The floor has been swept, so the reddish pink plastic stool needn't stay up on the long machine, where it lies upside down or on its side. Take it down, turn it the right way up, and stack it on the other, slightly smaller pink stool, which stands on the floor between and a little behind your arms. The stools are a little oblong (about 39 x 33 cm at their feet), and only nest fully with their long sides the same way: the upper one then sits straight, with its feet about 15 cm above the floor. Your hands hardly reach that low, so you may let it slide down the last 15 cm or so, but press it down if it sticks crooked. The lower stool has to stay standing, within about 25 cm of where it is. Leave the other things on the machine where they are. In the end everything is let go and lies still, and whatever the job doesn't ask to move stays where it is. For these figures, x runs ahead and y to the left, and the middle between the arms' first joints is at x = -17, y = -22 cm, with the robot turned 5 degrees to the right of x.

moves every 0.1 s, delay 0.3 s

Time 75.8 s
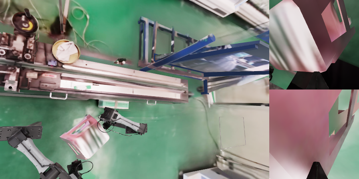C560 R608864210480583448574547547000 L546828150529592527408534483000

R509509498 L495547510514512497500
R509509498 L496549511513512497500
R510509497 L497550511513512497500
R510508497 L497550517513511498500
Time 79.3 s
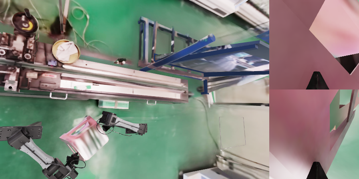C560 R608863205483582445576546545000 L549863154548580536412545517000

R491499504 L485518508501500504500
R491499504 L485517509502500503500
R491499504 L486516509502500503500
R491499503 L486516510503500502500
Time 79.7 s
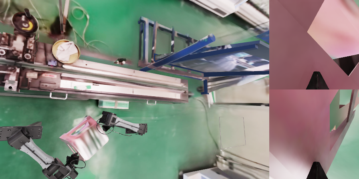C560 R608863205483582445576546546000 L549863153547581535412544517000

R492499503 L487516510503500502500
R492499502 L487516510503500502500
R493499502 L487516510503499502500
R493499501 L487516510503499502500
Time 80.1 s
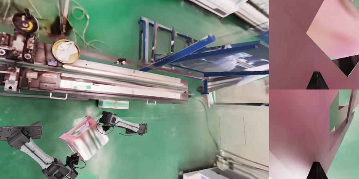C560 R607863205483583446576546546000 L548863153547581534412544517000

R493499501 L487516510503500502500
R493499501 L488516510502500502500
R493499501 L487516511503500502500
R493499501 L487516511503500503500
R493499501 L487516511503500503500
R493499501 L487516511503500502500
R494498501 L487516511503500502500
R495498501 L487516511503500503500
R495498501 L487516511503500503500
R496498500 L487516511503500502500
R496498500 L487516511503500502500
R496498500 L487516511503500502500
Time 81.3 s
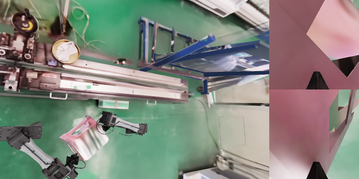C560 R607863205483583447576545546000 L548863153547581534412544517000

R495498500 L487516511503500502500
R495498500 L487516511503500503500
R495498500 L489514510503499502500
R495498500 L494508506
R495498500 L499502501
R496498500
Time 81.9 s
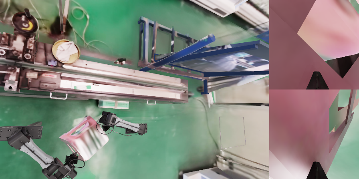C560 R607863205483583447576545546000 L545867156545582536411542518000

R497498500
R497499499
R497499499
R497499499
R498498499 L499502501
R498498499 L498502502
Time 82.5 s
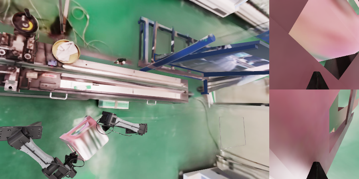C560 R607863206483583447576545547000 L546867155545582536411542517000

R498499499 L498502503
R497499499 L499501502
R498499499 L499501502
R491493497496500504500 L504499510503499498500
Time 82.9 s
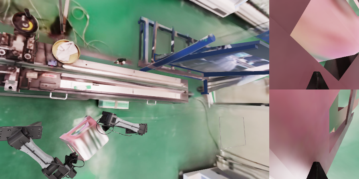C560 R607863206483583447576545547000 L546867155545582536411542517000

R483488494494499507500 L508497517505498496500
R476483492491499510500 L511496525507496495500
R471479490489498512500 L512496530508496495500
R468475487487498513500 L514495535509494494500
R463471485485497515500 L517493541511493493500
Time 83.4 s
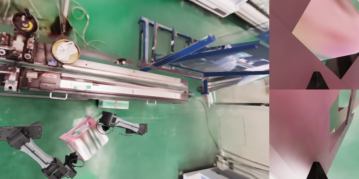C560 R606862206482583447576546547000 L546866156547580537412544517000

R462472485485497515500 L517494540511493493500
R462473484485497515500 L516495539511494493500
R462472482485497515500 L515495538510494493500
R461470481485496515500 L514496537510494492500
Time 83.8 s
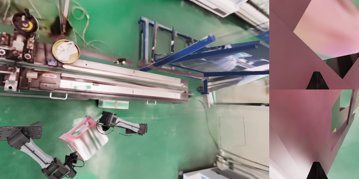C560 R606861206482583447576546546000 L546866156547580537412543517000

R461469480485496515500 L514497536510494492500
R460469478484496515500 L513498536510494492500
R461468477483495515500 L513499535509494492500
R461468476483495515500 L513499534509493493500
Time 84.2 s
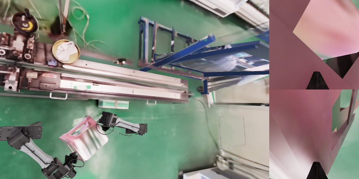C560 R605860206482583448576545546000 L545867155547580538412543518000

R461467475482495515500 L513499534508493493500
R461467474482495515500 L513499533508493492500
R461467473481495515500 L513499533508494493500
R462467473481494515500 L513499532508494492500
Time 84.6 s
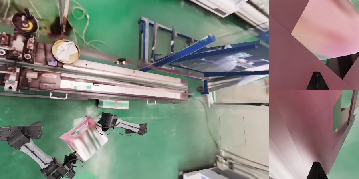C560 R604858205482584449577544547000 L544868155547579538412544519000

R463468474481494515500 L515497533508494493500
R465470475482494515500 L516496534508493492500
R474477479485495511500 L513498526506495495500
R482482482488496508500 L510499519504496496500
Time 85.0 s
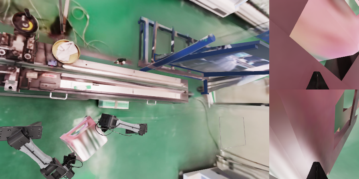C560 R602857205482584448577545546000 L543869154548580537412544519000

R484484483489496508500 L509499517503497497500
R489487485490497506500 L507500513502497498500
R493490487491497505500 L505500510501498499500
R496491489492497504500 L503500507
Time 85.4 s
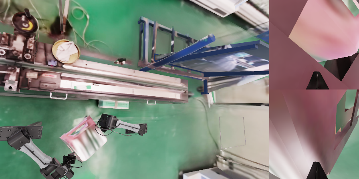C560 R602856205482584448576545546000 L542870154547580537412543519000

R498493490493498503500 L502501505500499500500
R501494491494498502500 L500502502
R503495492495498501500 L499502500499500501500
R505496493496498501500 L498503498
R506498495497498500500 L496503497498501502500
R505498495497498500500 L497503497
R504498495496498501500 L497502498
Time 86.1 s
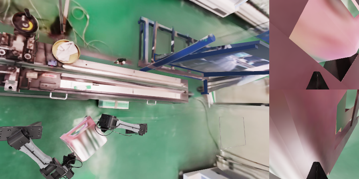C560 R601856204482584448576545546000 L542870154547580537412543518000

R504498495497498501500 L497502499
R505498495497498500500 L498502499
R505498495496499500500 L498502500
R504498495496498500500 L498502500
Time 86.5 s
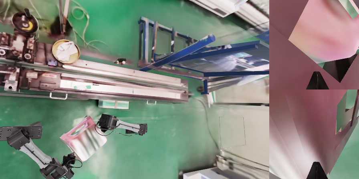C560 R601856204482584448576545546000 L542870153547581536412543518000

R504498495497498500500 L498501500
R505498495497498500500 L498501500
R505498495496499500500 L498502500
R505498495497499500500 L498502500
R505498495497499500500 L498502500
R505498495497499501500 L498501500
R505499495497499500500 L498501500
R505499495497499500500 L498501500
R505499495496499500500 L498501501
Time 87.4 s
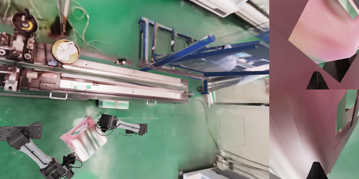C560 R601856204481584448576546546000 L542870153546581536411543518000

R505499495496499500500 L498501501
R506499495497499500500 L498501501
R506499494496499499500 L498501501
R506499495496499500500 L498501501
R506499495497499500500
R507499494496499499500
R506499495496499500500
